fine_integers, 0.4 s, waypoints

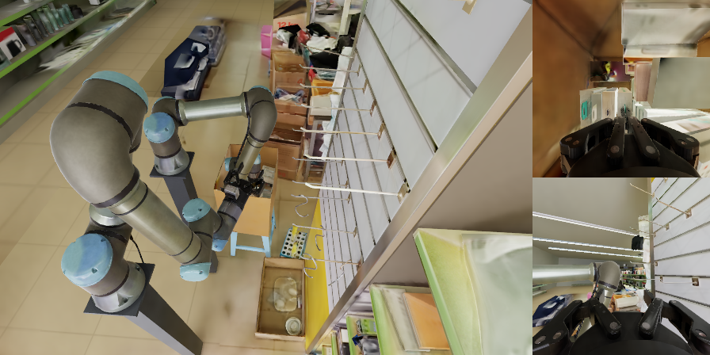R 383 138 1290, 33 93 18, 94 -34 0, 80. L 342 477 712, -1 0 -100, 8 100 0, 3. Camera 477 -543 2009, -4 66 -75, 100 7 0
38334,13833,128994,-13037,-9158,-15536,7989,34225,47651,71225,-1317,-31329,-42,266

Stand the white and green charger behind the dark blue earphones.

38359,13843,128998,-13042,-9155,-15531,7991,34279,47237,69287,-1321,-31354,-49,28
